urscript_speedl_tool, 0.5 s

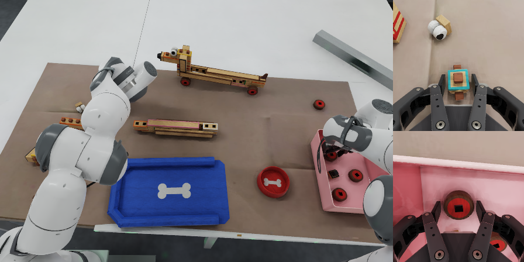R 592 951 455, 0 100 0, 100 0 2, 65. L -401 958 723, -70 72 5, 8 0 100, 48. Camera 975, 2 86 51, 100 -2 0

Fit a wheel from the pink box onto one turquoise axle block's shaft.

speedl(in_tool([0.000, -0.001, 0.001, 0.00, -0.01, 0.00]), a=5) # right
rq_move(182) # right
speedl(in_tool([0.000, 0.000, 0.000, 0.00, 0.01, 0.01]), a=5) # left
rq_move(232) # left
